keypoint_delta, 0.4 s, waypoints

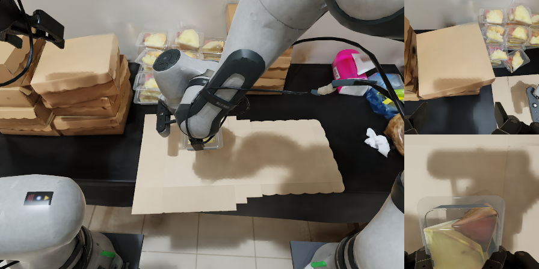R -23 689 485, 18 98 8, -3 -7 100, 64. L -349 312 472, 1 87 50, 100 1 -5, 89. Camera 724, -2 81 59, 100 3 0

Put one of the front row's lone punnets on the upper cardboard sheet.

R499510501494498542498504461
